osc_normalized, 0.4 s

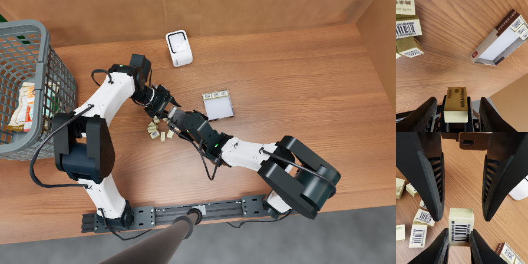R 328 27 100, 74 43 -51, 66 -62 43, 19. L 344 50 113, -14 -65 -75, 66 -63 42, 40. Camera 20 -10 824, 32 -2 -95, -9 -100 -1

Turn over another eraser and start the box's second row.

[-0.004, -0.130, 0.154, -0.205, 0.049, 0.058, 0.76, -0.062, 0.212, 0.091, 0.034, -0.168, 0.065, 0.22]
